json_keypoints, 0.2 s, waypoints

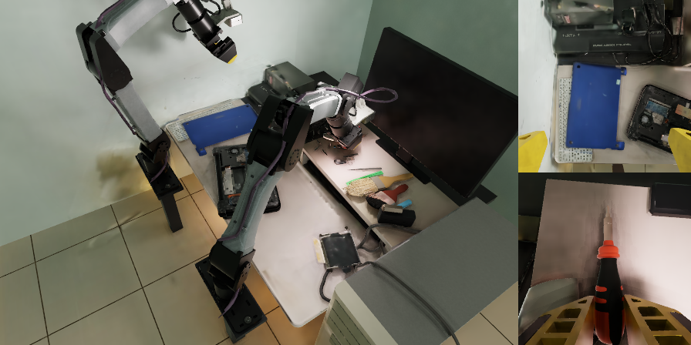R 515 -57 92, 51 3 -86, 6 -100 0, 22. L 280 271 303, 48 -1 -88, 0 -100 1, 94. Camera -123 -568 787, 36 58 -73, 84 -53 -1
{"right": {"points": [453.7, -59.8, 195.5, 513.9, -35.7, 92.4, 516.2, -77.8, 92.5]}, "left": {"points": [222.1, 272.0, 408.0, 279.9, 213.8, 303.4, 279.7, 328.1, 302.1]}}

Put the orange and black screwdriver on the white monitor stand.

{"right": {"points": [455.5, -61.0, 192.9, 515.5, -43.6, 89.4, 517.1, -73.7, 89.6]}, "left": {"points": [222.1, 272.0, 408.0, 279.9, 213.7, 303.4, 279.7, 328.1, 302.1]}}
